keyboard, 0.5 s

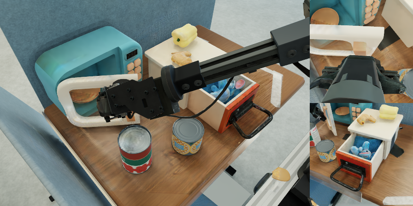R -55 365 310, -10 82 56, 99 2 15, 19. Camera 457, 0 75 67, 100 0 0

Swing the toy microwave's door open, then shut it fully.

> d3 w31 q13 x6
